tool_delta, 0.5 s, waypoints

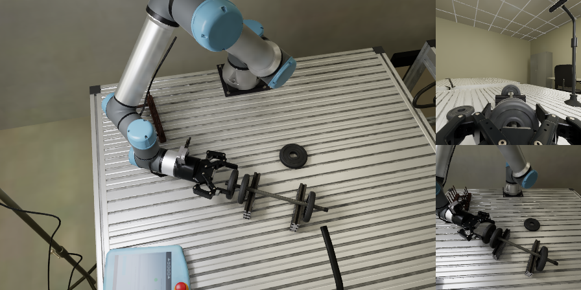R 44 1030 547, 96 -1 -29, -29 1 -96, 85. Camera 1126, 0 84 55, 100 0 0

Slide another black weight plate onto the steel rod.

R496501516500499499490
